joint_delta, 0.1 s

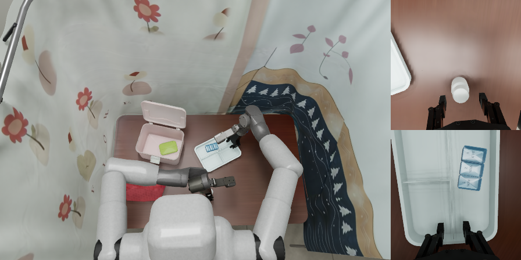R joints 75 27 -112 -42 20 -17 62, 492 -223 43, -11 23 -97, 90 44 0, 31. L joints -68 9 101 -102 -104 61 38, 240 -103 83, 3 -24 -97, -98 -18 1, 56. Camera 30 -14 1355, 38 -2 -92, -3 -100 1

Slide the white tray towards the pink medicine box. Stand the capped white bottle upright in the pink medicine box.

R492498499508500497495499 L473491532505502473481501
